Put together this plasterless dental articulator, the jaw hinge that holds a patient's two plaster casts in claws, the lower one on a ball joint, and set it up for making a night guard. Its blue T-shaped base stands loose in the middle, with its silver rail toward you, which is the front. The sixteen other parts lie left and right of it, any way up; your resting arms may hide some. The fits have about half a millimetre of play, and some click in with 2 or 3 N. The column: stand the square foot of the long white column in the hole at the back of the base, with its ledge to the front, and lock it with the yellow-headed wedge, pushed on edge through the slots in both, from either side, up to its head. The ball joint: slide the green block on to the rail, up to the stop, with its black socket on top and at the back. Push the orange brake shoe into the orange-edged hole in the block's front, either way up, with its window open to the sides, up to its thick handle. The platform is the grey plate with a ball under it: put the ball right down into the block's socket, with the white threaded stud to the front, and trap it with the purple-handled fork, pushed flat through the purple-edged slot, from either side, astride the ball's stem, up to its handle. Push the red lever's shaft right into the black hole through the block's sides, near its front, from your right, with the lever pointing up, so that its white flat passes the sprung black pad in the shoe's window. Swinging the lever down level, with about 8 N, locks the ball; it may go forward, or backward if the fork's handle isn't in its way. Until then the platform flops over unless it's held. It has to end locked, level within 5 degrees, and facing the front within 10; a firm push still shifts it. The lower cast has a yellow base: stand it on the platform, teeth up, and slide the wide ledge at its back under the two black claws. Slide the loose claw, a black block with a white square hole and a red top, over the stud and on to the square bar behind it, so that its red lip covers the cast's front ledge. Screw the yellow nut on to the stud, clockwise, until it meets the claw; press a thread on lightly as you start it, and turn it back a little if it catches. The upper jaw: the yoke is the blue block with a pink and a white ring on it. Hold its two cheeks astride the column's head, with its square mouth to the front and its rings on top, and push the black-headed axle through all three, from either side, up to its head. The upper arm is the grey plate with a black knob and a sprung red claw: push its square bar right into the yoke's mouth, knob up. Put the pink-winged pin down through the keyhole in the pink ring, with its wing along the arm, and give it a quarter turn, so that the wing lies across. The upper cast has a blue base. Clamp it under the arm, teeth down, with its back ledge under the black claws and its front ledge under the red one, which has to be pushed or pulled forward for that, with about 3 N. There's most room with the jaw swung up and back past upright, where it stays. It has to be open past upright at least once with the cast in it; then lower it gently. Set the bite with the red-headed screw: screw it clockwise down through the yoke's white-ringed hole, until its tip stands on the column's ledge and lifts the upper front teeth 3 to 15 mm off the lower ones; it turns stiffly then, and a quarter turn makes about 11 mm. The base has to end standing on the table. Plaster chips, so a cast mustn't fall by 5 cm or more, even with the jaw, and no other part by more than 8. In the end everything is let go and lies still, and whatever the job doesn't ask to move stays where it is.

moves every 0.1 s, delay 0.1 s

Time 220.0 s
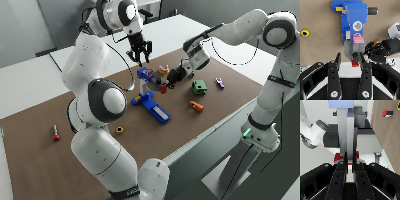C545 R520658437436500423500600500010e640581441 L493630447528596492579482559042e458597340

L476525458500495490500
L479532460500496489500
L491528470499498491500
R499493501496500497490 L495530473499498489536
